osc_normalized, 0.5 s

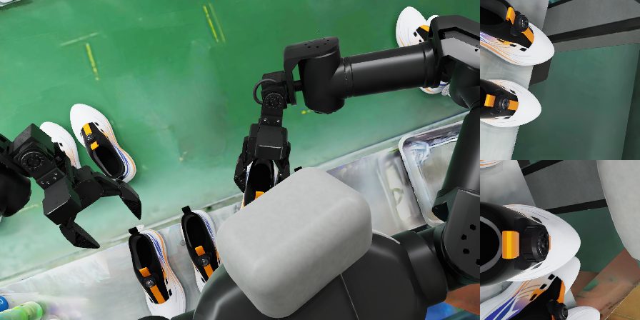R 191 -20 208, -64 33 -69, 46 89 0, 62. L 200 280 283, -70 -18 -69, -26 97 1, 92. Camera 143 44 1113, 14 -5 -99, -34 -94 0

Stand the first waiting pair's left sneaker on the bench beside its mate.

[-0.246, 0.097, -0.338, 0.005, 0.003, 0.545, 0.53, 0.000, 0.000, 0.000, 0.000, 0.000, 0.000, -0.99]
